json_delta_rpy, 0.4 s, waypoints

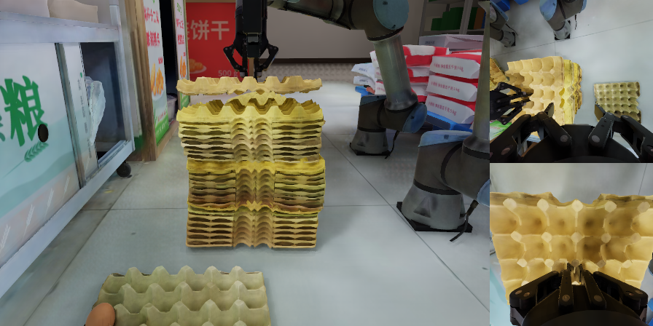R 481 307 354, -1 31 -95, -100 -1 1, 17. L 466 509 436, -2 -26 -97, 0 97 -26, 87. Camera 443 1166 453, 6 -94 -33, -100 -6 0

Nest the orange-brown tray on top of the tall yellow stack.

{"right": {"position": {"x": -1.7, "y": 4.9, "z": -5.3}, "rotation": {"roll": 0.0, "pitch": 0.1, "yaw": 0.0}, "grip": 0.00}, "left": {"position": {"x": 0.0, "y": -0.1, "z": 0.0}}}
